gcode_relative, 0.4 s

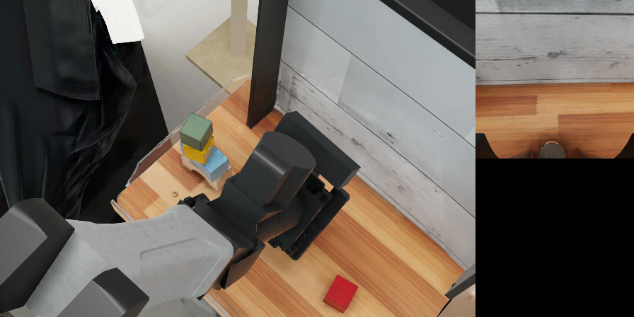R 323 8 19, 71 -3 -70, -3 -100 1, 50. Camera 85 -124 773, 29 29 -91, 70 -72 0

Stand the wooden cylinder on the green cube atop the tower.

G91 G1 X-0.8 Y-0.2 Z-0.2 A-0.2 B-0.2 C-0.1 S50.8
